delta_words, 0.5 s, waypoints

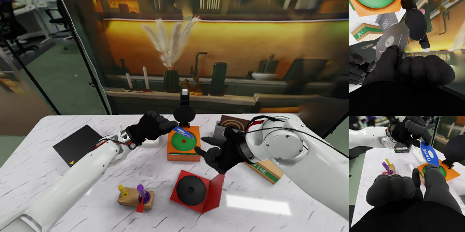R 83 479 336, -49 24 84, 51 -70 50, 24, tips 0 -128 192, 4 -173 193, 10 -130 121, 20 -128 110, 29 -125 98. L -9 484 414, 73 65 21, 46 -69 56, 0, tips -27 152 177, -29 170 178, -16 137 116, -2 136 108, 9 134 100. Camera 702, -2 71 71, 100 2 0

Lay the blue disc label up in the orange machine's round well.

R left 8 down 4 away 14 tipaway 1 cw 1 tipright 1 open 3t500500500 L right 16 up 4 away 2 tipaway 3 cw 2 tipleft 2t500500500i500500500
